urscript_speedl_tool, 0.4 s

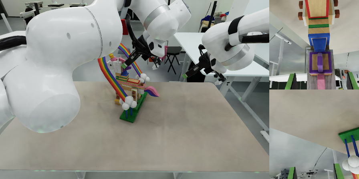R 292 404 662, -40 82 41, -71 0 -70, 54. L -37 329 635, -61 76 23, -34 1 -94, 64. Camera 584, 1 61 79, 100 -2 0

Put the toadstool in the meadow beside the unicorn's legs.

speedl(in_tool([0.000, 0.000, 0.000, 0.00, 0.00, 0.00]), a=5) # right
rq_move(85) # right
speedl(in_tool([0.001, -0.001, -0.006, -0.01, 0.00, 0.00]), a=5) # left
rq_move(58) # left
